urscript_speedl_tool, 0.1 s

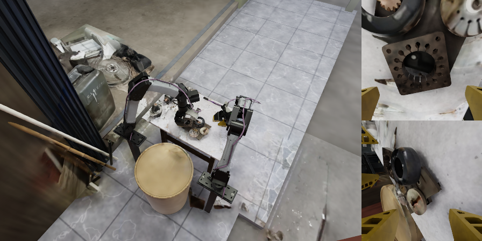R 226 1093 786, -73 68 7, 68 73 4, 55. L 22 1106 822, 9 99 -5, -36 -1 -93, 94. Camera 1172, 0 81 59, 100 0 0

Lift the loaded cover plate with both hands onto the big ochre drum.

speedl(in_tool([0.000, 0.000, 0.000, 0.00, 0.00, 0.00]), a=5) # right
rq_move(106) # right
speedl(in_tool([0.005, -0.005, 0.002, 0.00, 0.00, 0.00]), a=5) # left
rq_move(1) # left
